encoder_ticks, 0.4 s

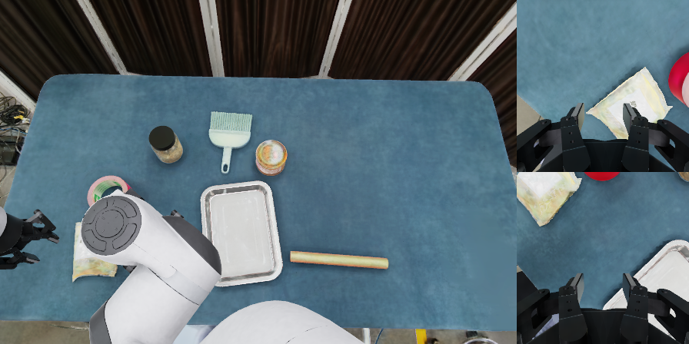R joints 38 8 16 -132 -4 147 -43, 323 199 157, 8 10 -99, 82 -57 0, 46. L joints 41 -5 -4 -154 -4 142 -60, 305 478 109, -8 -10 -99, 82 -57 -1, 46. Camera 230 -2 849, 36 2 -93, 7 -100 1
2477,2138,2234,543,1997,3720,1559,46,2518,1992,2003,300,2008,3659,1363,46

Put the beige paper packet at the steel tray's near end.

2480,2405,2303,817,1928,3687,1191,46,2532,2016,2016,300,1887,3688,1042,46
